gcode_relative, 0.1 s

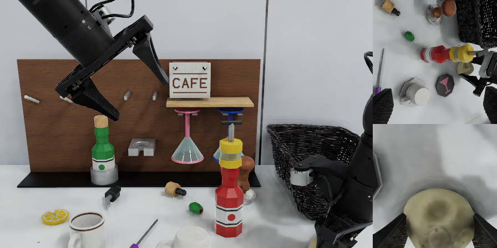R 312 -202 13, 18 18 -97, 71 -70 0, 61. L 363 90 242, 22 -60 -77, -13 -80 59, 87. Camera -185 29 355, 96 -2 -28, -2 -100 0

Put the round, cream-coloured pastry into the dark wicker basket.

T1 G91 G1 X-2.0 Y2.1 Z12.2 A-0.3 B1.1 C1.4 S57.6
T2 G91 G1 X0.9 Y-4.8 Z-13.8 A-0.5 B-1.3 C1.3 S71.6
